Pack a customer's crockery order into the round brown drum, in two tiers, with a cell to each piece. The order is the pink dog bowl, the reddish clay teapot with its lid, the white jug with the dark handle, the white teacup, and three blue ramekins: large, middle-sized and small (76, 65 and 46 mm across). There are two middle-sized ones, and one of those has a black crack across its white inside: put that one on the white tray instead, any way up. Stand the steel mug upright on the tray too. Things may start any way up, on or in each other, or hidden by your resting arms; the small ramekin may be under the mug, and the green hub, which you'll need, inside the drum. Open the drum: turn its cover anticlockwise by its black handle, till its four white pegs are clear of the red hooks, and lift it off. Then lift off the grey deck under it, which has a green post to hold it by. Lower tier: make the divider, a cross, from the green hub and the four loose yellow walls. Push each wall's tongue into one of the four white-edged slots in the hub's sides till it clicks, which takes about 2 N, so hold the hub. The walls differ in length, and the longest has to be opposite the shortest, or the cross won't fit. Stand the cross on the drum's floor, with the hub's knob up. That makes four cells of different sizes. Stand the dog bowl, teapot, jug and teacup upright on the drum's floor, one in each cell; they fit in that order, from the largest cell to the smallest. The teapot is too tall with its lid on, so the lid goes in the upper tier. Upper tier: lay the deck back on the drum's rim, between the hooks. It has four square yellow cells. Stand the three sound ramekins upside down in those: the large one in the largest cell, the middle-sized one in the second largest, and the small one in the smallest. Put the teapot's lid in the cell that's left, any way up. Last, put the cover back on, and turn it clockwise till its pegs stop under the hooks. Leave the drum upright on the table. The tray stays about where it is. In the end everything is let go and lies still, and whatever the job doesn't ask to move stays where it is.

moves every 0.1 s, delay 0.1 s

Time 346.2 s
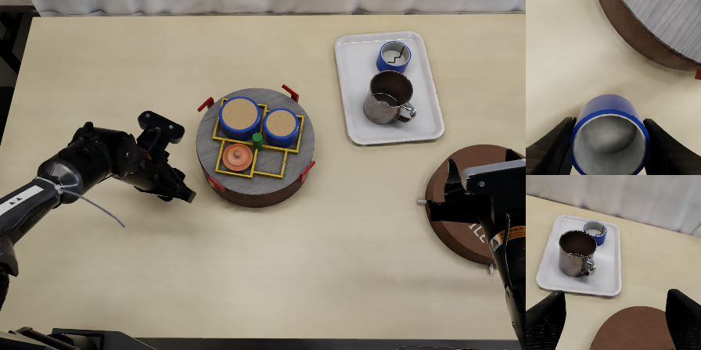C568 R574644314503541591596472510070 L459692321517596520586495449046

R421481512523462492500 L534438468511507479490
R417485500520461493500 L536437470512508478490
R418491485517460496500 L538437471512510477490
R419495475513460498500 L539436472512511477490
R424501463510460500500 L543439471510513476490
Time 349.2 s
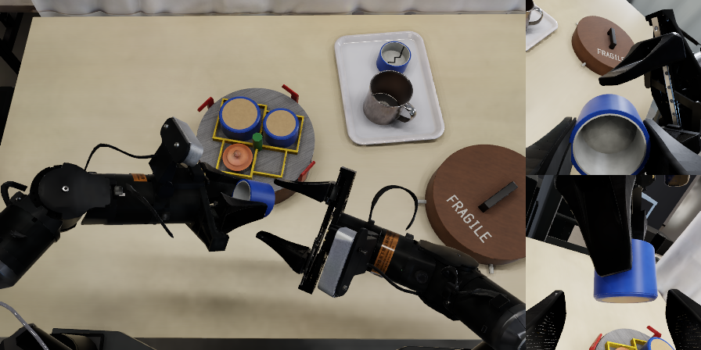C568 R503642295409508541532450581070 L500640296586548517542454422046

R489497510
R493497507
R497497505
R498497504
R499496504
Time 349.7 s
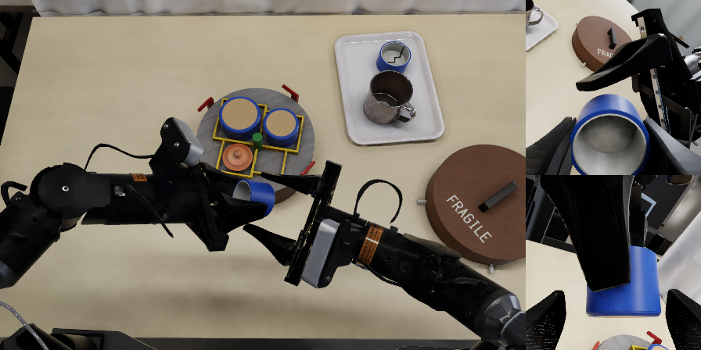C568 R500643297409508541532450581070 L500640296586548517542454422046

R499496504
R500497503
R500499501
hold
hold
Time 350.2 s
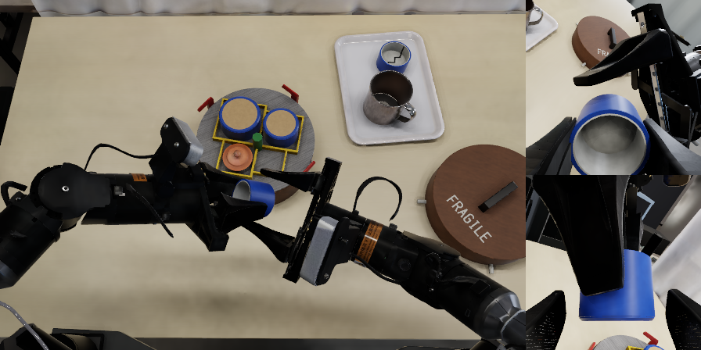C568 R499642298410508542533449580070 L500640296586548517542454422046

R500499500500500500466
R500499500500500500466
R500499500500500500480
R500499500500500500491
R500499500500500500491
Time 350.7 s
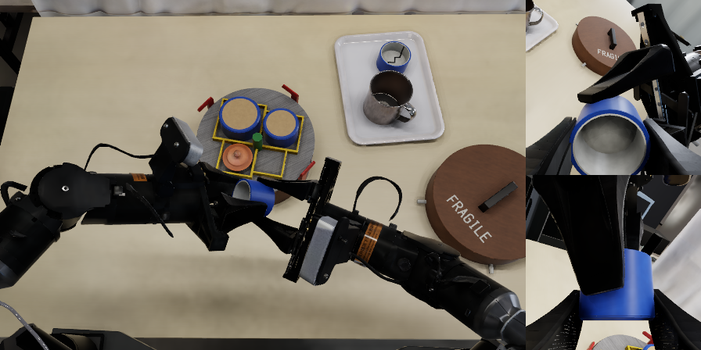C568 R499642298410509542532449580046 L500640297586548518542454422046

R500499500500500500491
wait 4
L500500500500500500514
L500500500500500501510
L500500500500500501506
hold
hold
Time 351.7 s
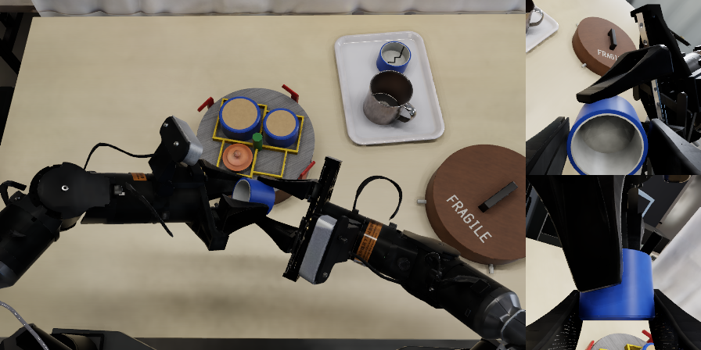C568 R499642298410509543533449580046 L500640297586548518542454422055

hold
L495498500
L490495499500499500500
L480490496
L472484493
